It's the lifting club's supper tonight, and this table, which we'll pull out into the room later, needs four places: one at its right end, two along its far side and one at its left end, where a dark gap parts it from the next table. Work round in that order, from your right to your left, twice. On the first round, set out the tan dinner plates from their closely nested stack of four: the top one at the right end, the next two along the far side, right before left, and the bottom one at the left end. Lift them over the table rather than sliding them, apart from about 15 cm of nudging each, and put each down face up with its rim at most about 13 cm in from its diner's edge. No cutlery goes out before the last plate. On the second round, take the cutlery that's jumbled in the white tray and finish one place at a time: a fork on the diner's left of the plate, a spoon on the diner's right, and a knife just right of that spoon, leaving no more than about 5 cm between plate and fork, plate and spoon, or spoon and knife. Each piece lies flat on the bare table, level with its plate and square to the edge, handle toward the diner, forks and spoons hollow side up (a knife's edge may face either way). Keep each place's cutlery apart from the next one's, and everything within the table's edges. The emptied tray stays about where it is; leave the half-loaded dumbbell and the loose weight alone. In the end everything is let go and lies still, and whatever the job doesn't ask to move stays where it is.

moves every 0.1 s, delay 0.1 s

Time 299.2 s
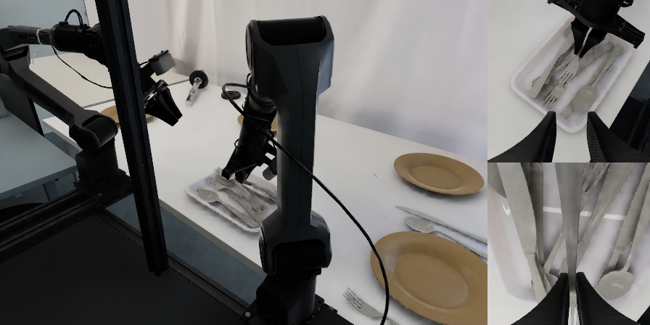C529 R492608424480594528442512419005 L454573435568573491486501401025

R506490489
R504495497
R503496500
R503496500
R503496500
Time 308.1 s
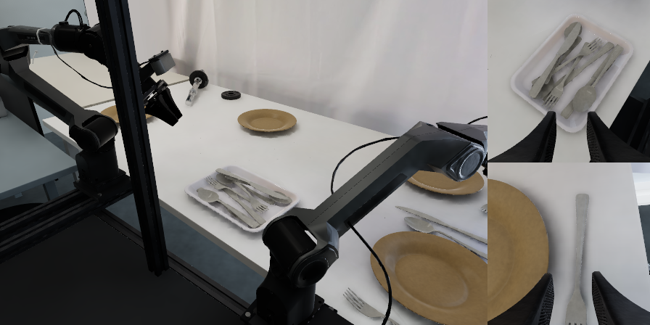C529 R650610423535580549574508433031 L454573435568573491486501401025

R502497500
R501498500
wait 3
R498500503500499500500
R488500512499495501500
R473499526498489501500
R453499542497482501500
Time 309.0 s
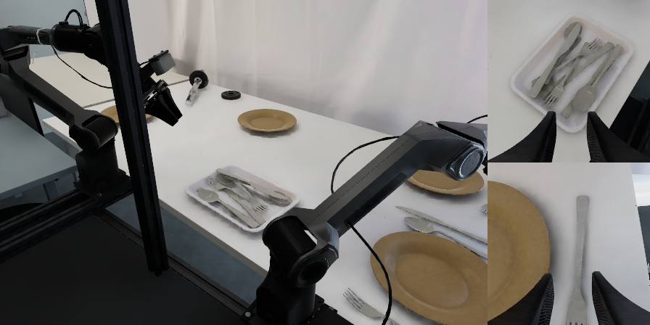C529 R649608424535580549575508434031 L454573435568573491486501401025

R432499557496475501500
R413501565496469501500
R398501565496466501500
R385501560497463501500
R374500552497461501500
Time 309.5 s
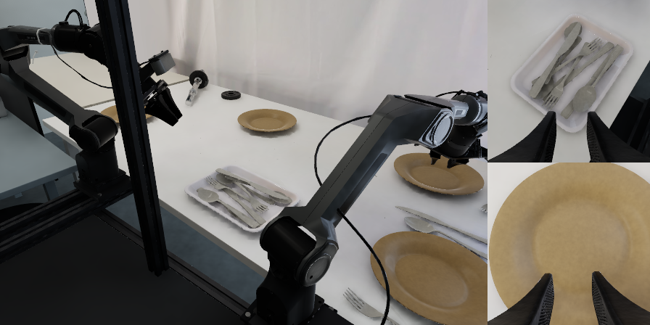C529 R619607446514583554594506466031 L454573435568573491486501401025

R366500541498459501500
R361500528498458500500
R360501513499458501500
R362502499499459501500
R368503486500460501500
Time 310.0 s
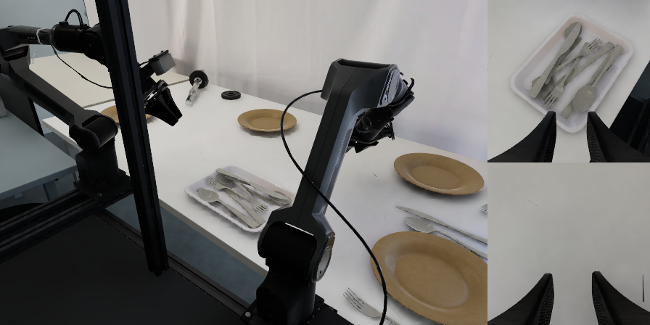C529 R562605459481585549597507525031 L454573435568573491486501401025

R377504474500463502500
R390504465501465502500
R405504461501469502500
R420504460501473502500
R436505463501478502500
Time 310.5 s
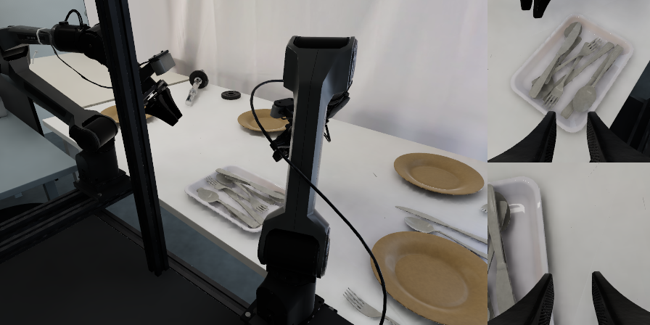C529 R514605447458584533571509569031 L454573435568573491486501401025

R453505470501484502500
R471504480500490501500
R485503490500495501500
R493503495
R496503497
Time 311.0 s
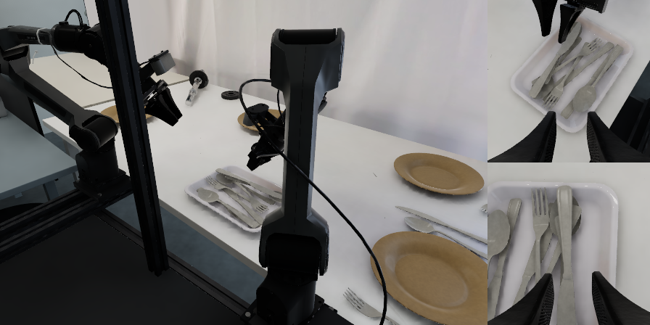C529 R499605438452584526557508582031 L454573435568573491486501401025

R497503497
R497504497
R497503498
R497503498
R498502499
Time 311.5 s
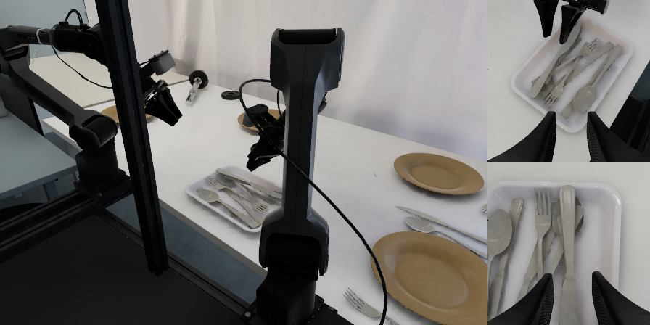C529 R499605438451583526557508582031 L454573435568573491486501401025

R499502499
hold
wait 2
R495511502
R491520504
R491521504500500501500
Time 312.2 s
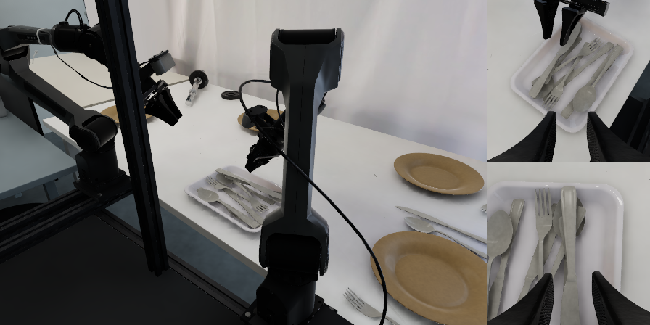C529 R498607438451583526557508582031 L454573435568573491486501401025

R492520504500500501495
R493517504500500501495
R494515504
R494513503
R496508501
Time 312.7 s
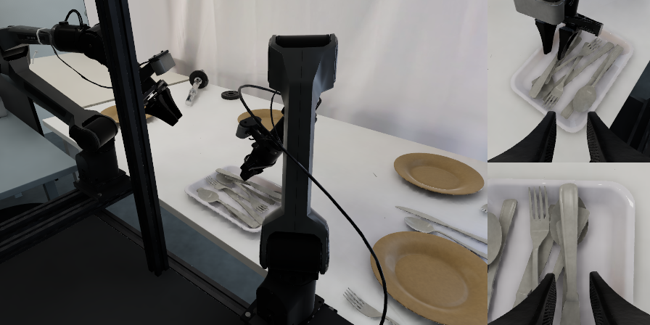C529 R494614439450583526557508582027 L454573435568573491486501401025

R497507501
R496507501
R496509502
R495509502
R496508502
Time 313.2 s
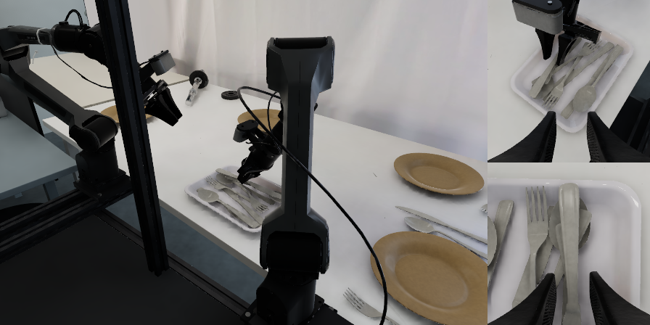C529 R493617440450583526557508582027 L454573435568573491486501401025

R498505501
R499503501
R500502500
hold
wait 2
R500501500500500500473
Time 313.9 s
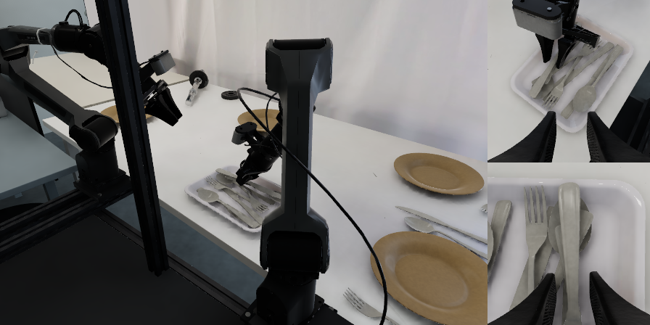C529 R492618440450583526557509582027 L454573435568573491486501401025

R500501500500500500473
R500501500500500500487
R500500500500500500487
R500500500500500500487
R500494500
R500487500
R500479500
R500471500
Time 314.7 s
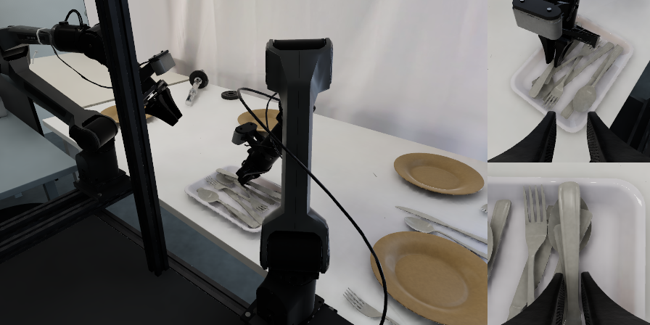C529 R492618440450583526557509581014 L454573435568573491486501401025

R499460501
R500453502
R500464501
R501478500
R502489500
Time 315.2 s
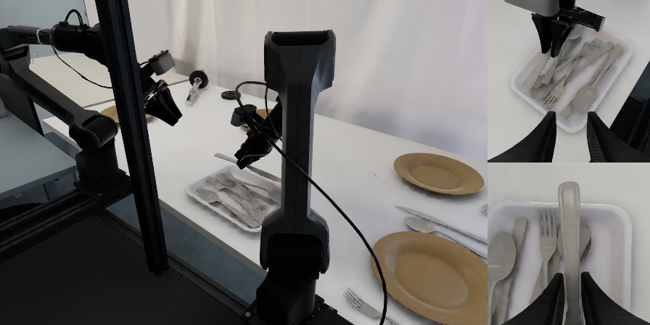C529 R491606441450583526557509581014 L454573435568573491486501401025

R502492501
R502492501
R502493501
R501495501
R500498501
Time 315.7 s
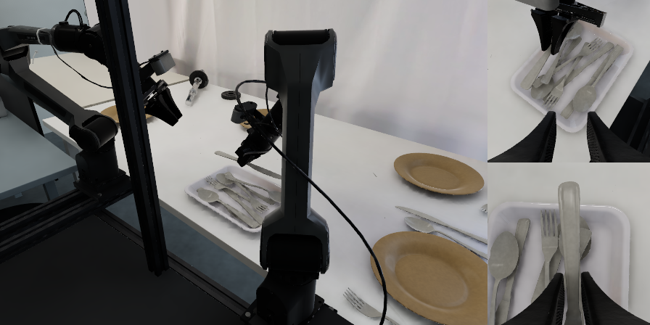C529 R492604441450583526557509582014 L454573435568573491486501401025

R500499500
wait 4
R512501508499506499506
R523501516499511498500
R532501522498516498500
R536504524498518497500
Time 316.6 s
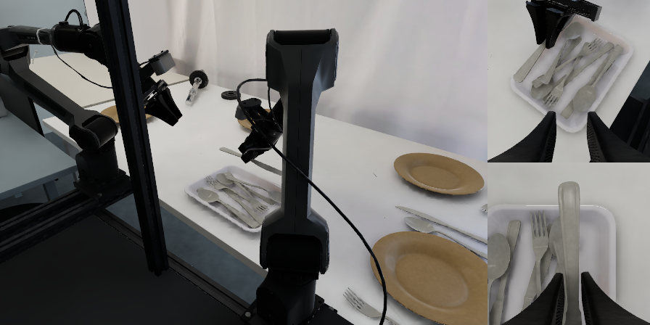C529 R496602443452583529562509578014 L454573435568573491486501401025

R537505525498518497500
R538506525498518497500
R538506525499518497500
R539506525499518497500
R539506525499518497500
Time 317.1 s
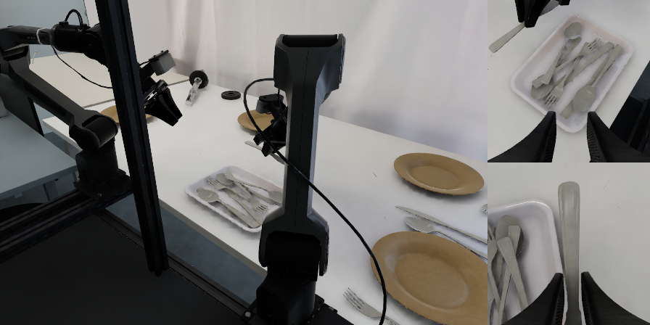C529 R510603452463586536579509561014 L454573435568573491486501401025

R539505524499519497500
R540506523500519497500
R540506523500519497500
R540506523500518497500
R541506523500518497500
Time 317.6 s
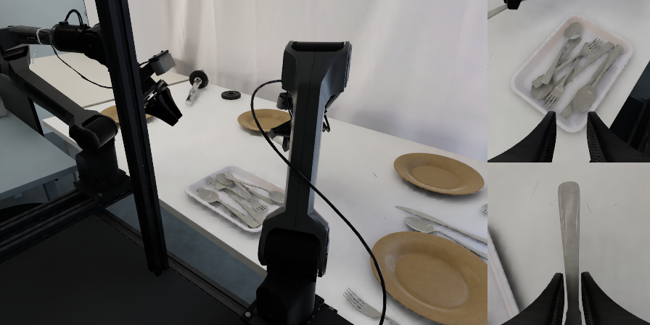C529 R525604461475587542592508539014 L454573435568573491486501401025

R541506522501519497500
R541506522501519497500
R542506522502519497500
R542506521502519497500
R542506520502519497500
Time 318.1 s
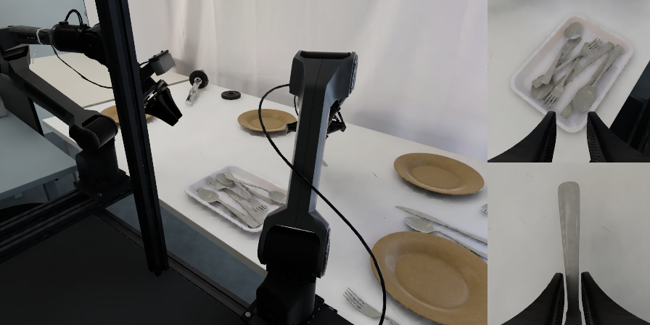C529 R541606469489588545599505515014 L454573435568573491486501401025

R542505520502519497500
R543506520503519497500
R543506519503519497500
R544506518504519497500
R544506518504519497500
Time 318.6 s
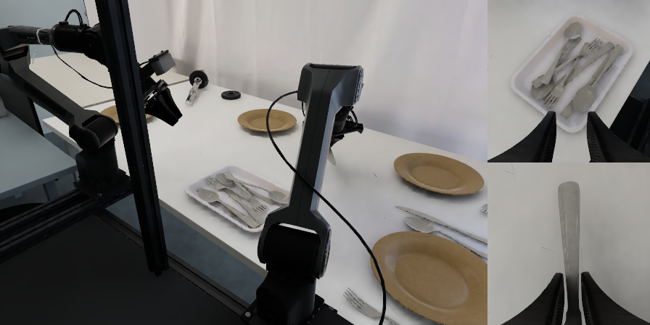C529 R557609475503588547599503489014 L454573435568573491486501401025

R544507517504520496500
R544507516505520496500
R543507515505520496500
R544507515506519496500
R544508513506519496500
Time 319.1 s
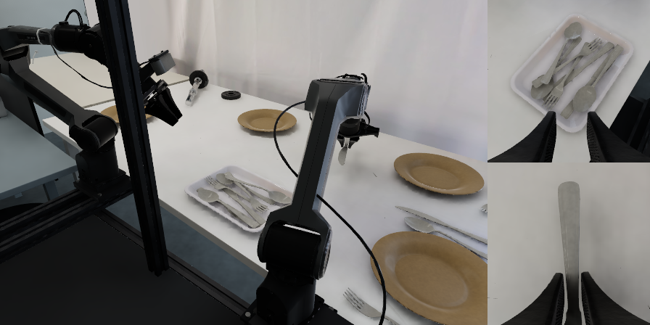C529 R573612481519587546593500463014 L454573435568573491486501401025

R544509512507520496500
R541510510507519496500
R536510508506516496500
R527507507505512497500
R520508506505508497500
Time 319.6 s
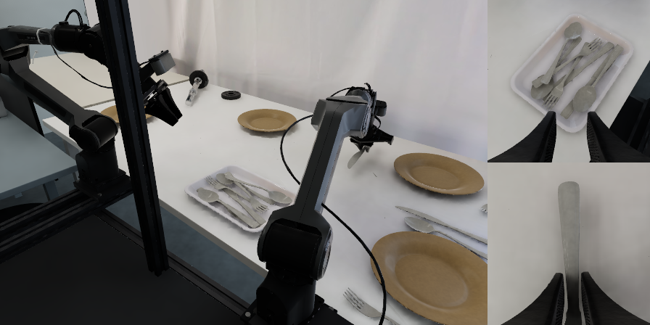C529 R589617483534583544580499440014 L454573435568573491486501401025

R515509505504506497500
R512510505503505497500
R510508506503503497500
R507506506503501498500
R505505506503500498500
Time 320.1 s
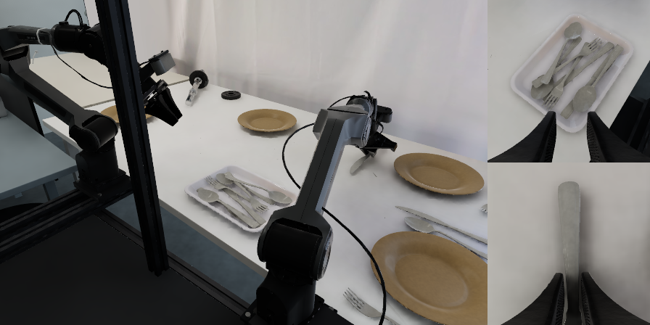C529 R593622483539582542574499433014 L454573435568573491486501401025

R505505506503499497500
R504506506503499497500
R504506506503499498500
R503506504
R502506503
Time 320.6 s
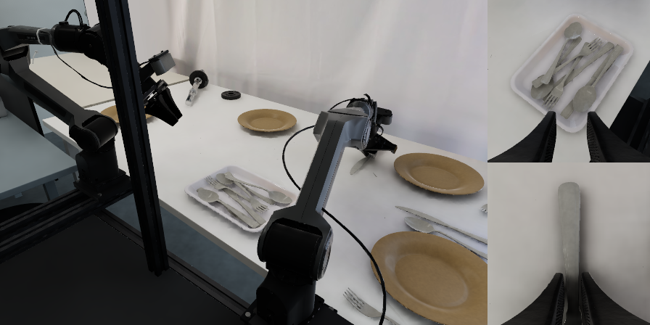C529 R594623484540581543574499433014 L454573435568573491486501401025

R502505503502500498515
R502505503502500498515
R502505503501499499509
R501505502
R500504502
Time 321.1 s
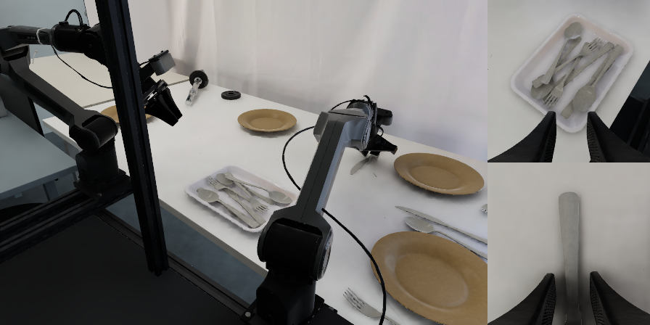C529 R595624485540580544574500432028 L454573435568573491486501401025

R500502502
hold
hold
hold
hold
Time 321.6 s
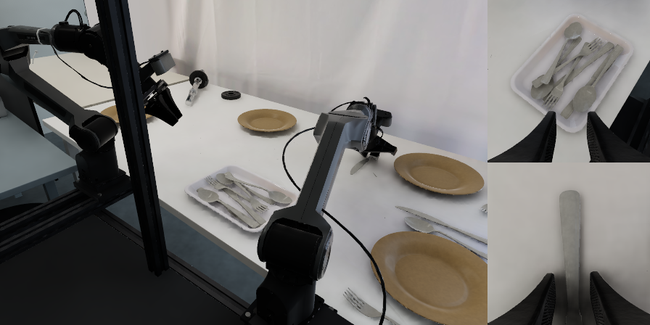C529 R595625485540580544574499433028 L454573435568573491486501401025

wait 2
R498484500500499500500
R496469499500498500500
R485464495497490501500
R475463492495483502500
R466473488494478503500
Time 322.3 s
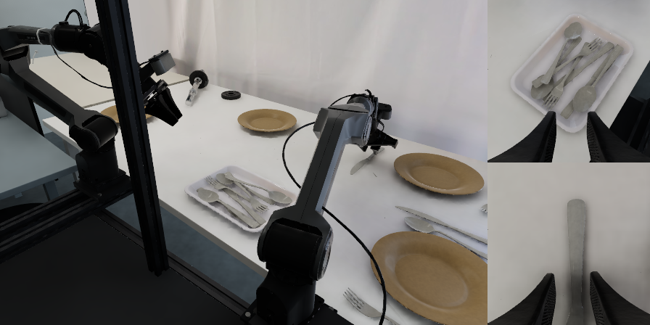C529 R593617485538581546579498438028 L454573435568573491486501401025

R461485484493476504500
R459493480492476504500
R459494479493476503500
R459494478494476503500
R459494477495476503500
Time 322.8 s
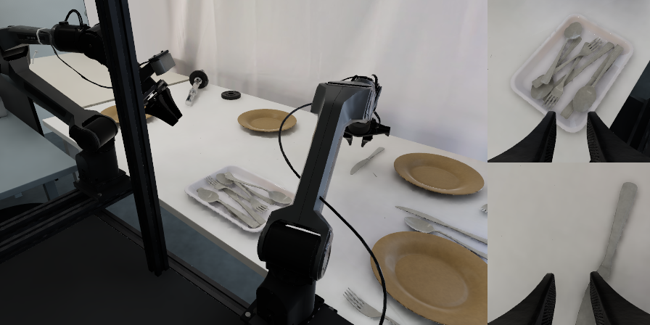C529 R578610479518585549595499468028 L454573435568573491486501401025

R458496476496476503505
R458497474496477503505
R459498473497477503500
R459498473497477503500
R458498473497478503500
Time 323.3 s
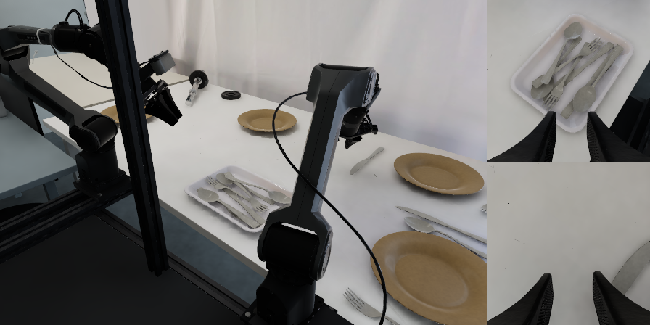C529 R562608471500587549600501500032 L454573435568573491486501401025

R458498472497478504500
R457499471498478504500
R456500471498477504500
R456501471499477504505
R456501470499478504505
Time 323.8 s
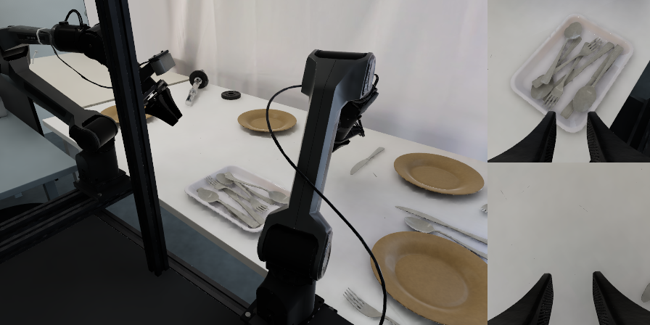C529 R548607460483588545596503529034 L454573435568573491486501401025

R456501469499478504500
R456500469499478505500
R456500469500478505500
R457501468500478505500
R457501467500478505500
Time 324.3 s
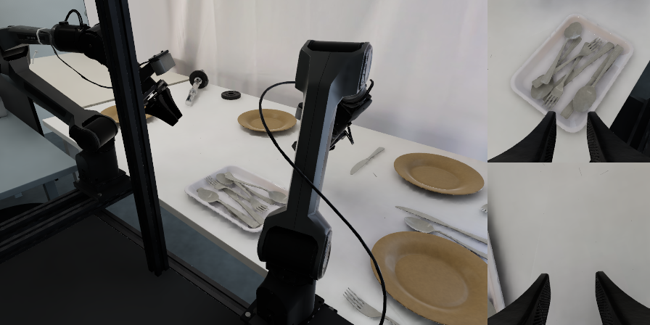C529 R534607450468586539583505556037 L454573435568573491486501401025

R457501467500478505500
R468500476499485504500
R471500477499486504500
R472500477499487504500
R471500476500487505500
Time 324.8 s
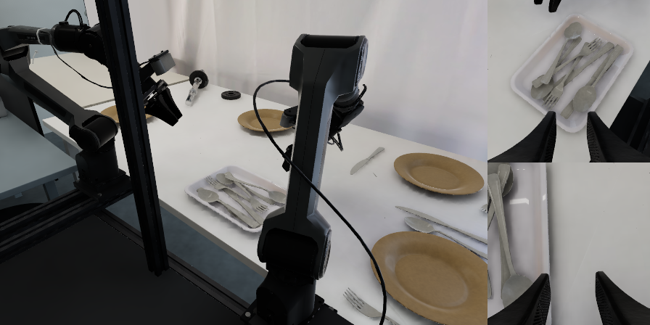C529 R523608441458585532568506573037 L454573435568573491486501401025

R477500481499490505500
R479500483499492504500
R481499484499492504500
R481499484499492504500
R482499485498493504500
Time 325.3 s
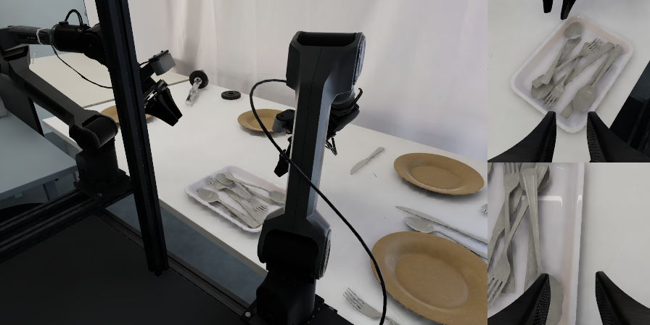C529 R517608436453584528559505581037 L454573435568573491486501401025

R483499486498494504500
R483500486498494504500
R483499486498494504500
R483499486498494504500
R486499488498496504500
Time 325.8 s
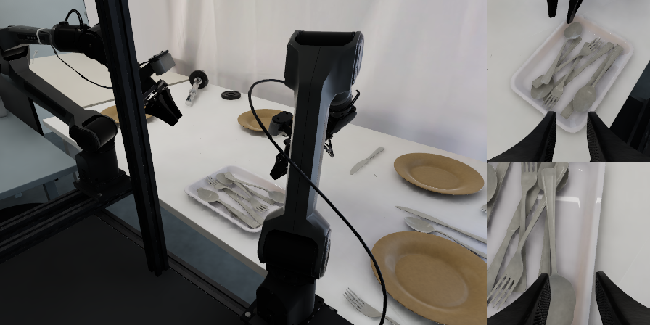C529 R514608433451583526553505584037 L454573435568573491486501401025

R488499490498497504500
R490499491498498503500
R490498491498498503500
R491498492498498503500
R491499492497498503500
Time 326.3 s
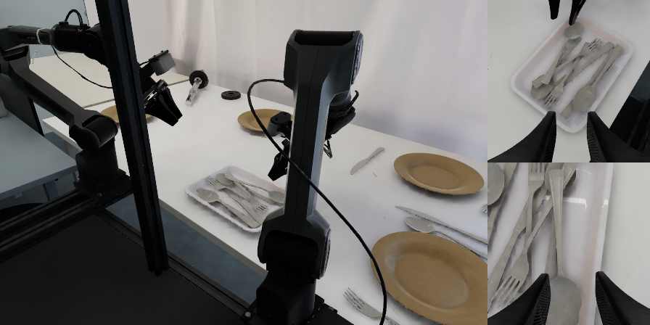C529 R512608432450583525552505585037 L454573435568573491486501401025

R492499493498499503500
R495499495
R498500498
hold
hold
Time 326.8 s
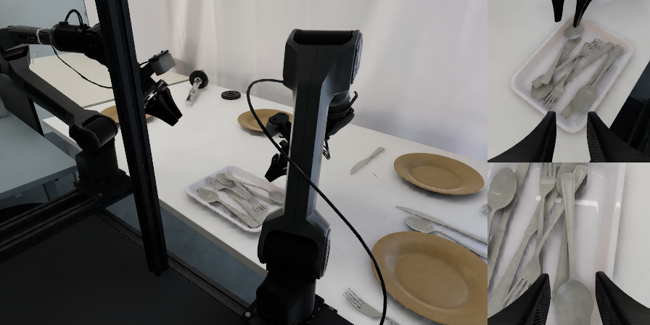C529 R510608430447582523551508586037 L454573435568573491486501401025

hold
R494510503500500500495
R489518505500499500495
R489520506500500500493
R491521506500500499493
R493519506500501499493
R495518506500501499493
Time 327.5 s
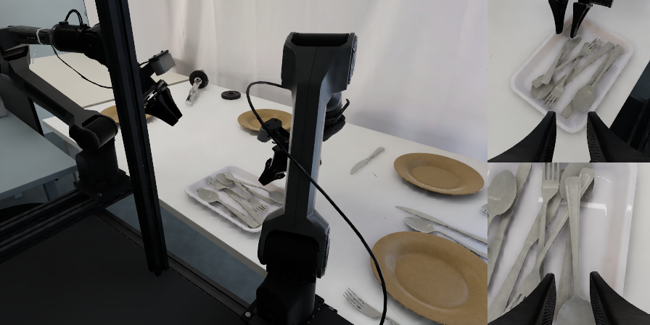C529 R506612432446581522549509587026 L454573435568573491486501401025

R496516505
R498512503
R499511503
R498511503
R498512503
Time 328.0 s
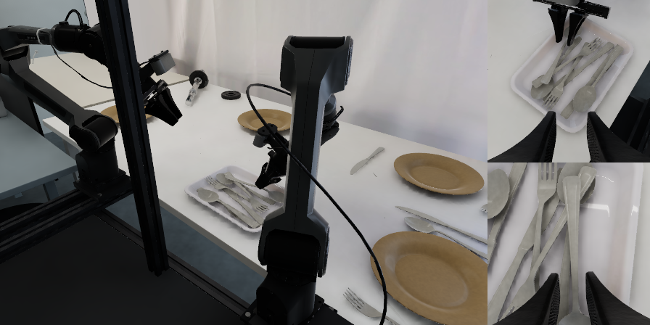C529 R503616433446581522549509587021 L454573435568573491486501401025

R498512503
R498512502
R500509502
R501507501
R502506501
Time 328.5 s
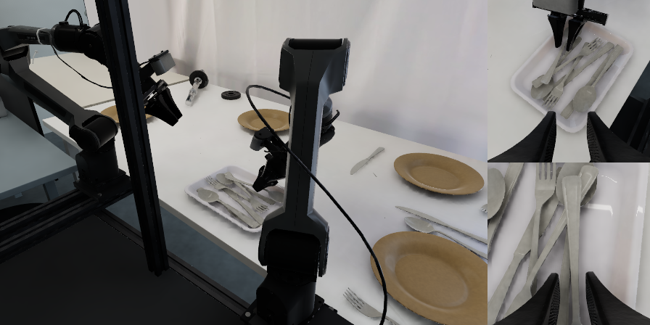C529 R502618434446581522549509587021 L454573435568573491486501401025

R502506501
R502506501
R502506501
R502504500
R501502500
hold
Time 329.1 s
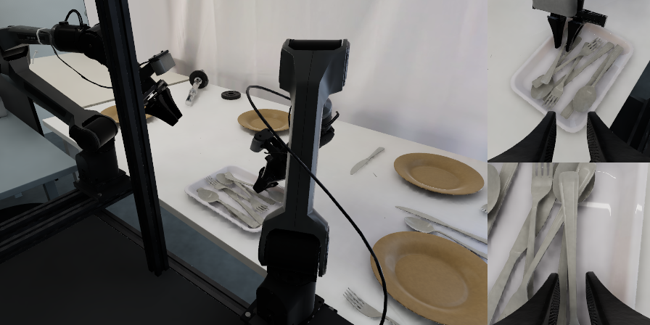C529 R502620434447581523550509586021 L454573435568573491486501401025

hold
hold
R500501500500500500479
R500500500500500500479
R500500500500500500494
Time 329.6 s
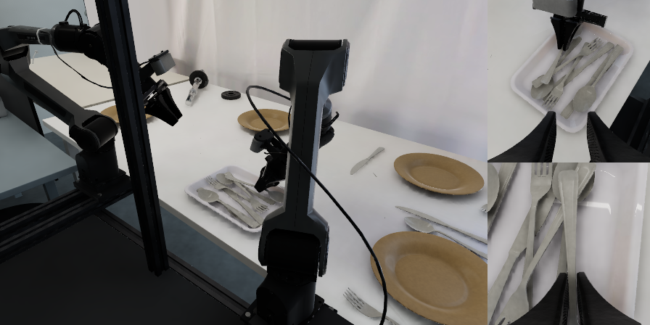C529 R502620434447582523550509586006 L454573435568573491486501401025

R500500500500500500495
R500500500500500500495
R500500500500500500495
R500493500
R500487500
R500479500
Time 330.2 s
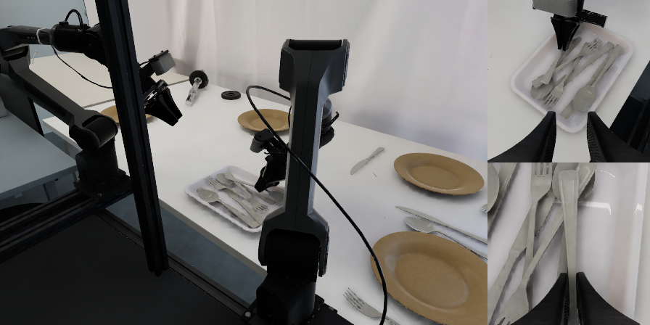C529 R502620434447582523550509586006 L454573435568573491486501401025

R500471500
R500462500
R500455501
R501465501
R502478501
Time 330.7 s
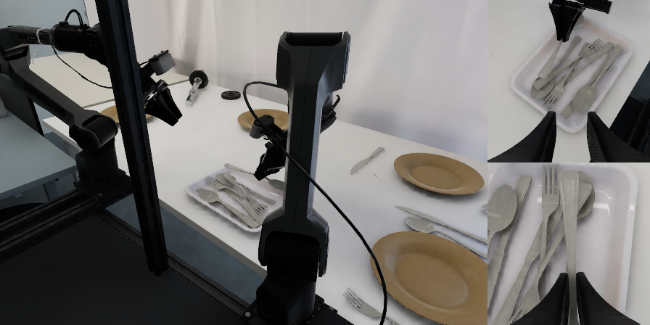C529 R502609434447582523550509586006 L454573435568573491486501401025

R502489501
R503492501
R503492502
R502492502
R502493502
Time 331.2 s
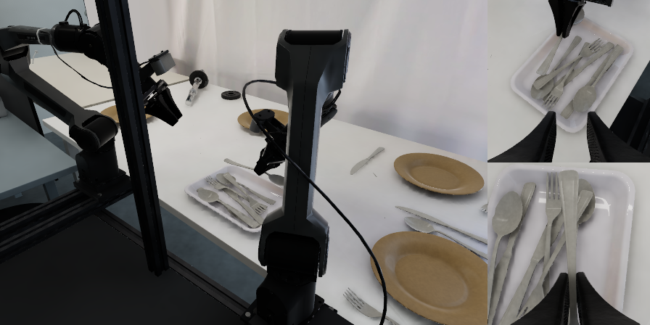C529 R502607434447582522550510586006 L454573435568573491486501401025

R501496501
R501498500
hold
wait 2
R511497509499506498506
R523494517498512497500
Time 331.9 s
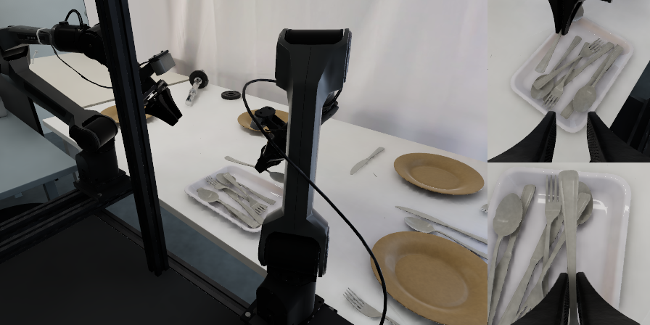C529 R503605434447582523550509586006 L454573435568573491486501401025

R532493523497518497500
R535494523496519497500
R536497523496520497500
R536498523496520497500
R537499523496520497500
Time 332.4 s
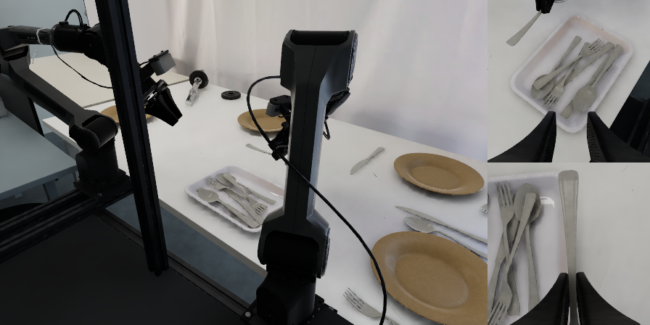C529 R515601443457585531569509572006 L454573435568573491486501401025

R538500523496520497500
R539500523497520497500
R540501523497521497500
R540501522498521497500
R540502522498521497500
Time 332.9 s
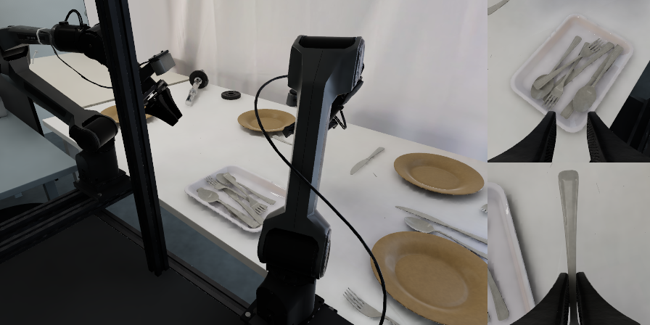C529 R530599452469588536586509550006 L454573435568573491486501401025

R541503522499521497500
R542504523499521497500
R543505522500521497500
R543505521500521497500
R544506520501521497500
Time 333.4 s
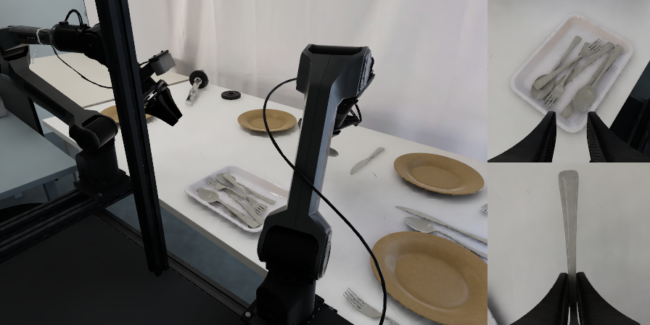C529 R546599459483590540597508524006 L454573435568573491486501401025

R544507520501521498500
R544508520502521498500
R544508519502521498500
R544509518502521498500
R544510518503521498500
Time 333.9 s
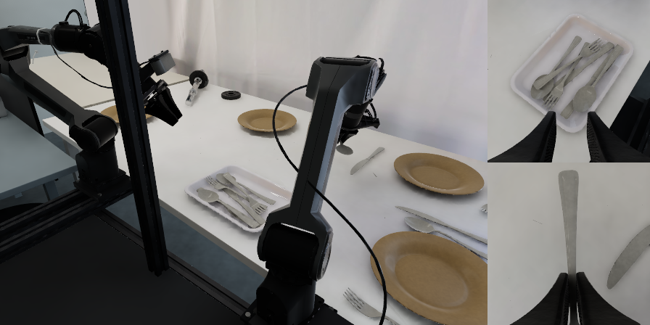C529 R562602466497591542600506496006 L454573435568573491486501401025

R544511517503521498500
R544512516504521497500
R544513514504521497500
R544513514505521497500
R544514513505521498500
